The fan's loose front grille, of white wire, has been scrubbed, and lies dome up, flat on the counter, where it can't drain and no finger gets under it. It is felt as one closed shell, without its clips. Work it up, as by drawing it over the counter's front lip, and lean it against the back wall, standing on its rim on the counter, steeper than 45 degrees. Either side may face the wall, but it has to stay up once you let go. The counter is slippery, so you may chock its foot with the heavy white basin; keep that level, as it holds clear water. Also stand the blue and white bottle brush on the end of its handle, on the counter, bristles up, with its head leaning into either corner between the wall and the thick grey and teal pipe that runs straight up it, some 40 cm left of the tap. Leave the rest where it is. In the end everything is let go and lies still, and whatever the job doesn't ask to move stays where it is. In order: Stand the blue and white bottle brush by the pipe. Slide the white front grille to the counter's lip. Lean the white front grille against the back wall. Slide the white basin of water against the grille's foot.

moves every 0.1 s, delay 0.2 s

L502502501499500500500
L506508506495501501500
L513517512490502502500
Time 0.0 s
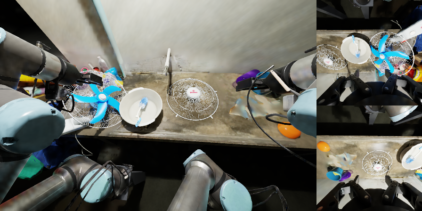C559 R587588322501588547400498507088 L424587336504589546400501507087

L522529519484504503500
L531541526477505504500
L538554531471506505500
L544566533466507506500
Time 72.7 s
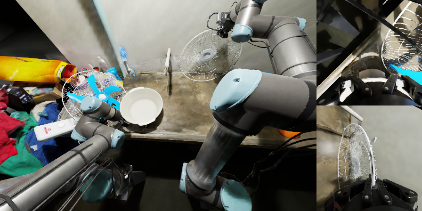C559 R596594445501577564506436576009 L437672330519597517432500573087

L509498523501510499500
L508498524501511500500
L508498525501511500500
L508498525501511500500
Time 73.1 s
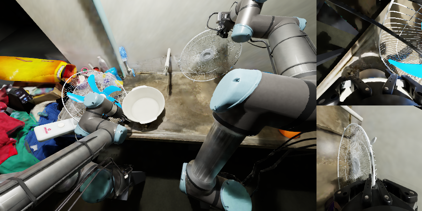C559 R596594445501577564506436576009 L439672334520597516437500578087

L509499524500511500500
L510499524500511500500
L510499524500511500500
L511499524500512500500
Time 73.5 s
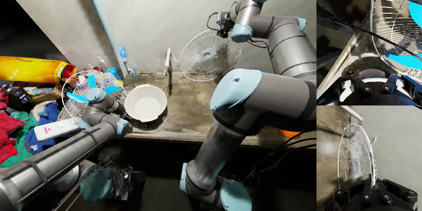C559 R596594445501577564506436576009 L441672340521597514445500584087

L511499524500512499500
L511498523500511499500
L512498523500511499500
L512498522501511500500
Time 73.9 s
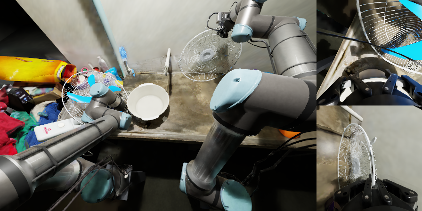C559 R596594445501577564506436576009 L444672346523597512453500588087

L513499522501511500500
L514499522501512500500
L515499522500512500500
L515499521500512500500
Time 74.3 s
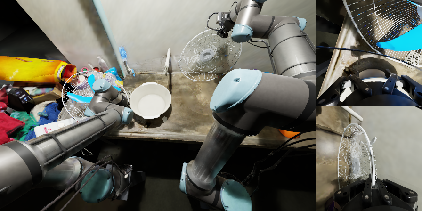C559 R596594445501577564506436576009 L446672350523597510460500592087

L515499521500512500500
L516499520500511500500
L517499520500512499500
L518499520500512499500
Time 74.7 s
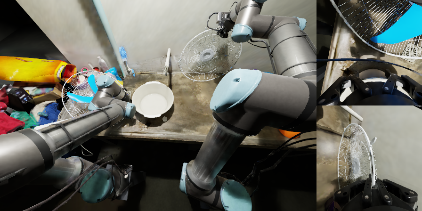C559 R596594445501577564506436576009 L449672355524597508469500595087

L518499520500512499500
L518499519500511500500
L520499517501509500500
L522498514501507500500
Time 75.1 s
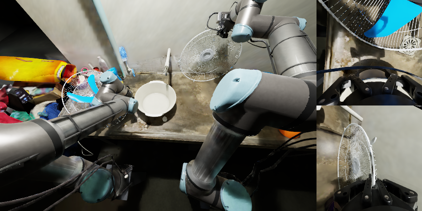C559 R596594445501577564506436576009 L452672359525597505478500598087

L523498512501506500500
L524499510500505500500
L525499509500505500500
L526499509500504500500
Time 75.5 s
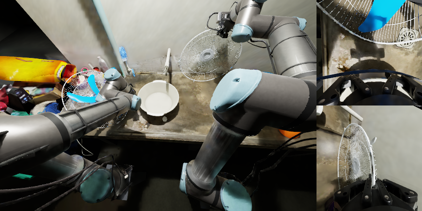C559 R596594445501577564506436576009 L458672363525597504484500599087

L525499508500504500500
L525499507
L526499506
L526499505
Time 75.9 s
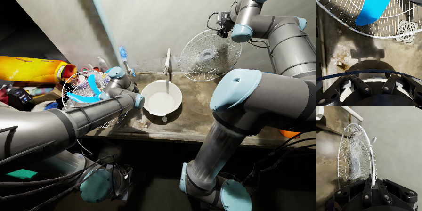C559 R596594445501577564506436576009 L463672364525597503487500599087

L527499504
L527499504
L527499504
L527499504
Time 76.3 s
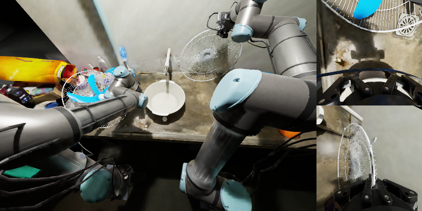C559 R596594445501577564506436576009 L468672365525597503488500599087

L526499504
L526499504
L527498505
L527498505
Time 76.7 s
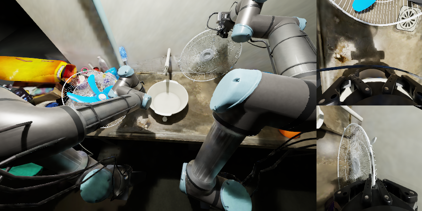C559 R596594445501577564506436576009 L474672366525597503488500599087

L527498505
L527499504
L527499504
L528499504
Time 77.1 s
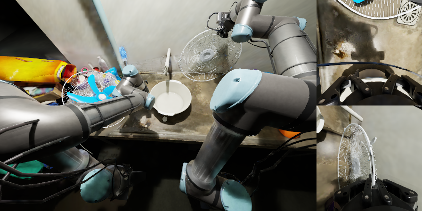C559 R596594445501577564506436576009 L480672367525597503488500599087

L527499504
L527498504
L527498504
L527498504
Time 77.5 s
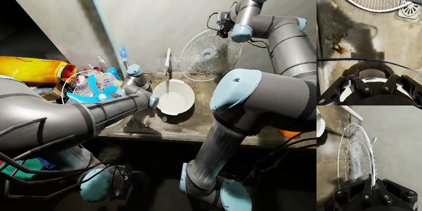C559 R596594445501577564506436576009 L486672367525597503488500599087

L527499504
L527499504
L527499504
L527499504
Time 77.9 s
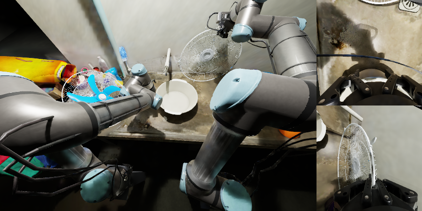C559 R596594445501577564506436576009 L491672368525597503488500599087

L526499504
L526499502501499499500
L526498501501497499500
L527498499501496499500
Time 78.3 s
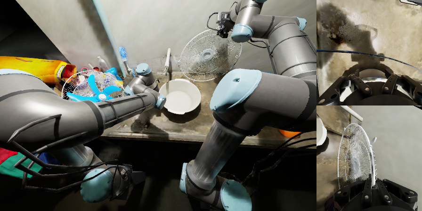C559 R596594445501577564506436576009 L498672369525597503488500599087

L527498498500495499500
L528498497500494500500
L528499497500494500500
L524499498500495500500
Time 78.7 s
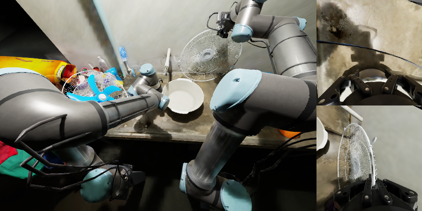C559 R596594445501577564506436576009 L503672368525597504484500599087

L524499497501494500500
L523499495501493499500
L524498494501491499500
L525499493500490499500
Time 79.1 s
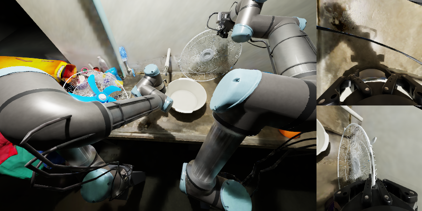C559 R596594445501577564506436576009 L508672367525597505479500598087

L525499492500489500500
L524499492500489500500
L524500493500489500500
L525500494500489500500
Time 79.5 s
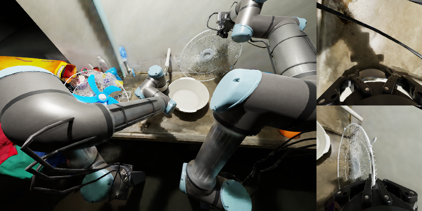C559 R596594445501577564506436576009 L514672366525597507471500596087

L525500494500489500500
L526499495500489500500
L527498495501489500500
L525498496501490499500
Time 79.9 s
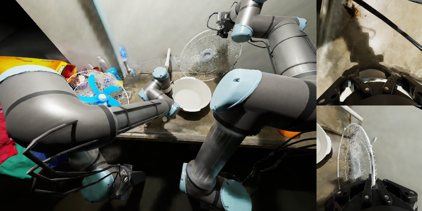C559 R596594445501577564506436576009 L520672364523597509461500592087

L525498500501492499500
L525498503501494499500
L525499507501496499500
L526499509
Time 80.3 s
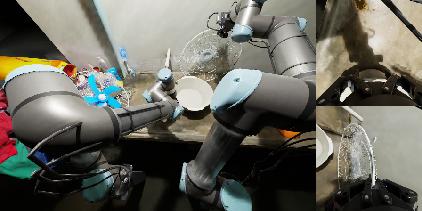C559 R596594445501577564506436576009 L525672363523597511454500589087

L526499510
L526499510500498500500
L525499510
L521499508
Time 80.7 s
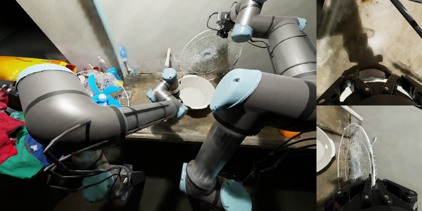C559 R596594445501577564506436576009 L531672366523597512453500588087

L521499509
L521499510
L523499511
L524498511
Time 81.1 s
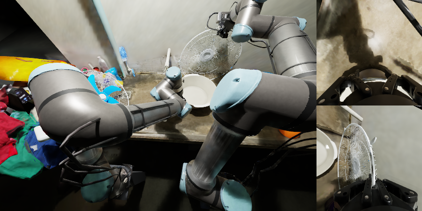C559 R596594445501577564506436576009 L535672368522597512452500588087

L524499512
L524499512
L524499512
L523499512
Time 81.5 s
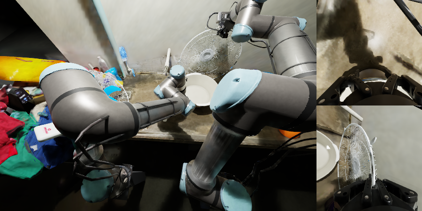C559 R596594445501577564506436576009 L540672370522597512452500588087

L522499511
L521499510
L519499509
L518499508
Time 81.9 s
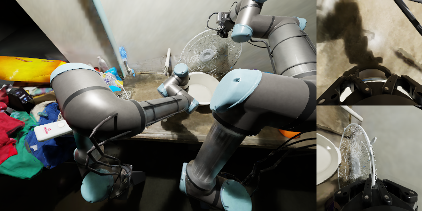C559 R596594445501577564506436576009 L545672373522597512452500588087

L517499507
L515499507
L514499506
L513499506
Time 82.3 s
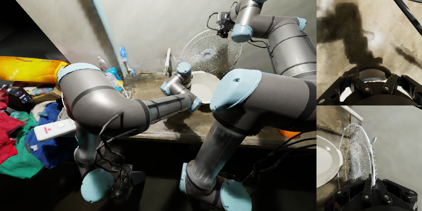C559 R596594445501577564506436576009 L549672375522597512452500588087

L512498505
L511499505
L510499504
L509499504
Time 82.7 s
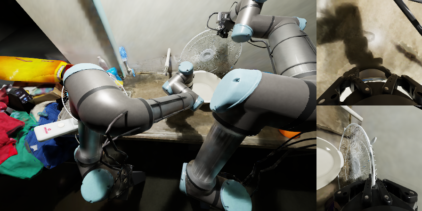C559 R596594445501577564506436576009 L551672376522597512452500588087

L508499503
L508499503
L507499502
L507499502
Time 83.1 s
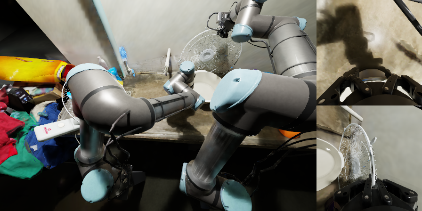C559 R596594445501577564506436576009 L552672377522597512452500588087

L507499502
L507499502
L506499502
L506499502
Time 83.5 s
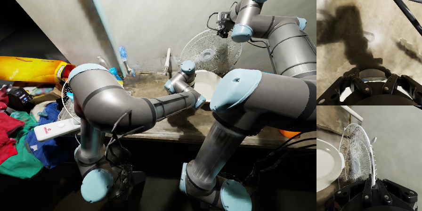C559 R596594445501577564506436576009 L553672378522597512452500588087

L506499502
L506499502
L506499502
L506499502
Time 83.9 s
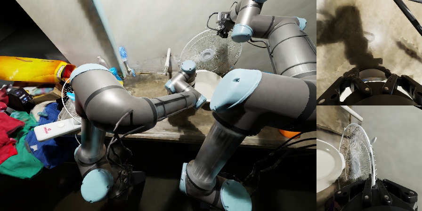C559 R596594445501577564506436576009 L554672378522597512452500588087

L506499502
L505499501
L505499501
L504499500
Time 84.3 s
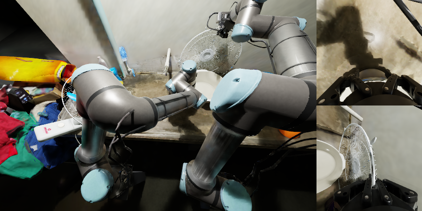C559 R596594445501577564506436576009 L555672379522597512452500588087

L503499500
L503499500
L503499500
L503499500
L502499500
hold
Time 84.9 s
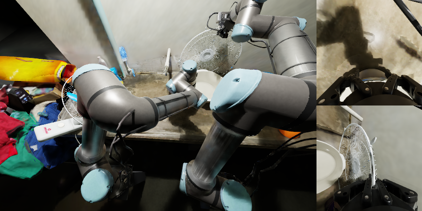C559 R596594445501577564506436576009 L555672379522597512452500588087

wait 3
R500501500
R501502501
R501503501
R501504502
R502505502499500500491
R502506502
R502506502
R502505502
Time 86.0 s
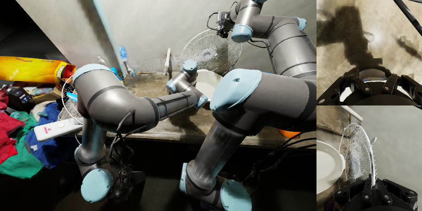C559 R597595446501577564506436576009 L556672379523597512452500588087

R502505502498500500491
R502506502
R502506502
R502506503
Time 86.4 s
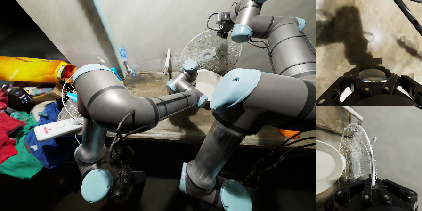C559 R597595446501577564506436577009 L556672379523597512452500588087

R502506503
R502506503
R502506502499500501491
R502506502
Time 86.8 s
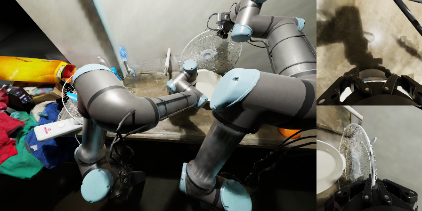C559 R597596447501577563506437577009 L556672379523597512452500588087

R502506502498500501491
R502506502
R502506503
R502506503
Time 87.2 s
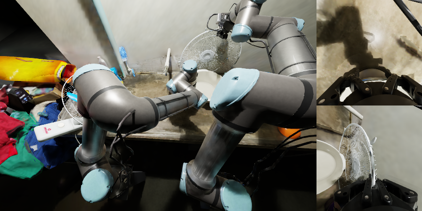C559 R597597447500578563506438578009 L556672379523597512452500588087

R502505502
R502505502
R502506501
R502506501
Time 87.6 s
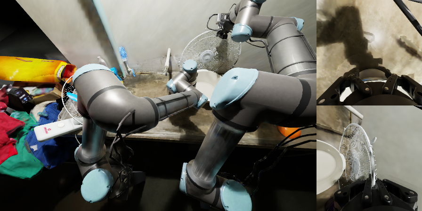C559 R598598448500578562506438578009 L556672379523597512452500588087

R501507501
R501507501
R501508500
R501508500
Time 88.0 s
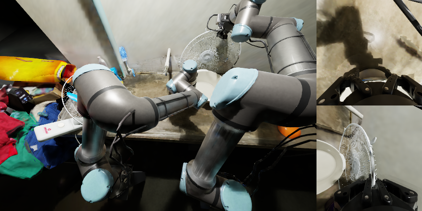C559 R598598448500578562506438578009 L556672379523597512452500588087

R501508500
R500500500
hold
R500499500
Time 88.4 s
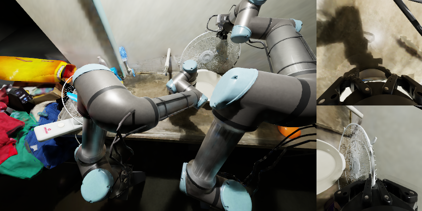C559 R598599448500578563506438578009 L556672379523597512452500588087

R500498500
R500498501
hold
hold
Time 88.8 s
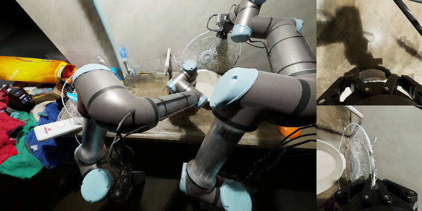C559 R598598448500578562506438578009 L556672379523597512452500588087

R501502501
R501503501
R500503501
R500502500
hold
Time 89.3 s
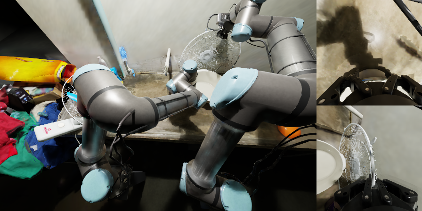C559 R598598448500578562506438578009 L556672379523597512452500588087

hold
hold
hold
R500500500501500500519
R500500500501500500519
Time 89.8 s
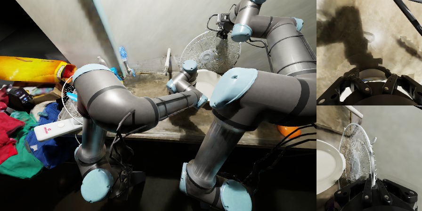C559 R598598448500579562506438578009 L556672379523597512452500588087

R500500500501500500519
R500498500501500500519
R500498499501500500510
hold
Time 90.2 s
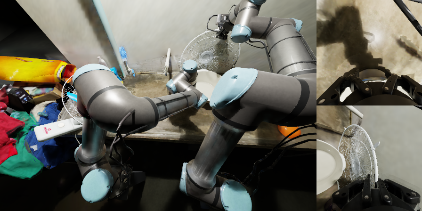C559 R598599448500578562506438578028 L556672379523597512452500588087

hold
hold
hold
hold
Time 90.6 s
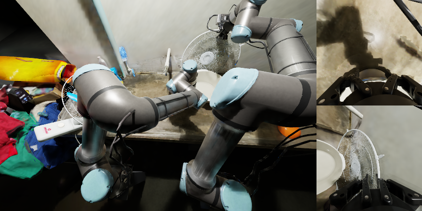C559 R598598448500578563506437578028 L556672379523597512452500588087

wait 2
R500497500 L497495498
R500493499 L493489496
R500488497 L489484494
R500485496 L486480492
R500478494 L480472488
R499473493 L476465484
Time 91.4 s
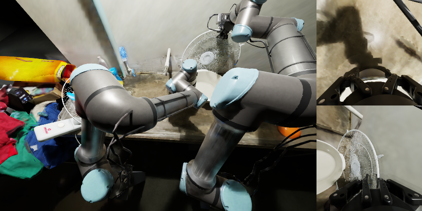C559 R598596447500578563506437578028 L554668378523597513452500588087

R499468491 L470456477
R499463489 L465449472
R499461484500500499507 L462445467
R499459479500500499507 L461443465
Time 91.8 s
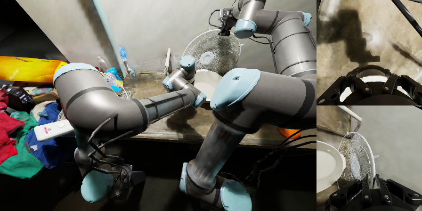C559 R598590446500578563506437578028 L549660374523597513452500588087

R497452466500500500525 L460442463
R497446454500500500525 L460442462
R496440443500500500537 L461442461
R495437436500500500535 L461442461
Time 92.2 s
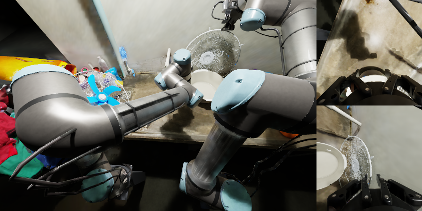C559 R598580440500578563506437578035 L539646366523597513452500588087

R496452449499500500540 L470457470
R497464461499500500535 L479471479
R497476473500500500523 L488484487
R498483480500500500517 L494493493
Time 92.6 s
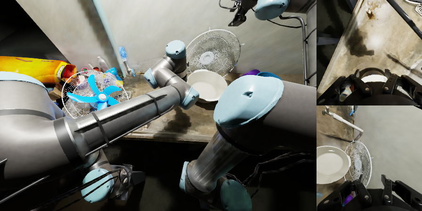C559 R597566426500578563506437578070 L531633358523597513452500588087

R498486485500499500506 L497497496
R499489487 L499499498
R499490489
R499492490
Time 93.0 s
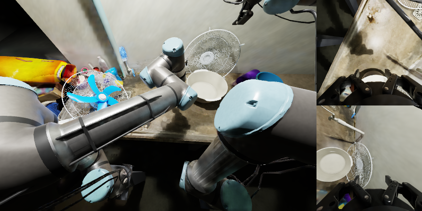C559 R596561422500578563506437578087 L529631356523597512452500588087

R499493491 L501502501
R499493492 L501502501
R499494493 L501502501
R500495494 L501501501
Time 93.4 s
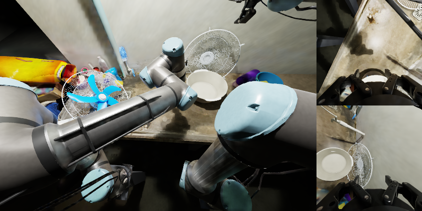C559 R596559419500578563506437578087 L529631356523597512452500588087

R500495495
R500496495
R499496495
R499496496
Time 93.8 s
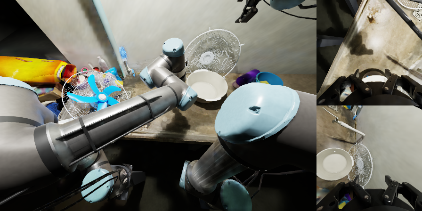C559 R596558418500578563506438578087 L529632356523597512452500588087

R499496496
R500497496
R500497497
R500497497
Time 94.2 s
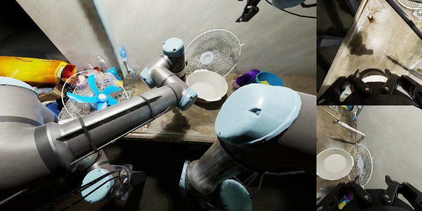C559 R596557417500578563506438578087 L529632356523597512452500588087

R500497497
R499497497
R499497497
R499497497
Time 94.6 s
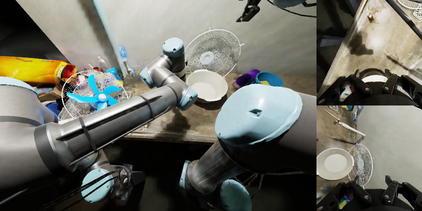C559 R596557416500578563506438578087 L529632356523597512452500588087

R500497497
R500497497
R500498498
R500499498
